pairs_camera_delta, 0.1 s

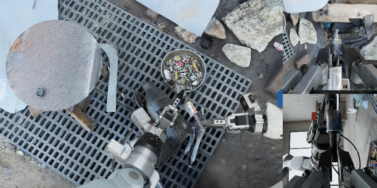R 160 76 1070, -100 -1 -3, -3 29 96, 10. L 102 3 1087, 48 -74 47, 23 -41 -88, 17. Camera 1373, 0 -28 -96

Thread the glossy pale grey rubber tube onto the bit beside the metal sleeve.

R: position x=+0 y=+0 z=+0 rotation rx=+0.0 ry=+0.1 rz=+0.0 grip=-10 | L: position x=+7 y=+11 z=-2 rotation rx=-0.3 ry=+0.3 rz=+0.1 grip=-17
